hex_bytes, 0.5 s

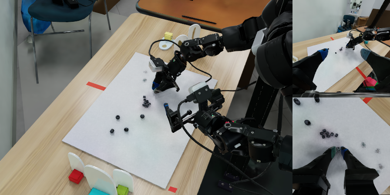R 31 845 833, -61 76 -22, -34 0 94, 12. L 98 650 609, -50 20 84, 85 -8 52, 95. Camera 870, 0 73 69, 100 0 0

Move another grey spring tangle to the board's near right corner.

87C7EC7617FC7F9803FFF800800800800800800000
